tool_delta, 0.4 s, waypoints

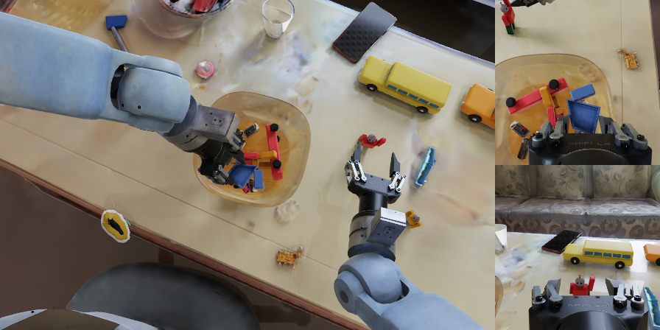R 277 753 239, 26 42 87, 96 0 -28, 67. L -1 757 193, 38 91 -13, -33 0 -94, 44. Camera 869, 2 96 27, 100 -2 0

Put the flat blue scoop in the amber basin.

R496500507500500500501 L498499507500501500485
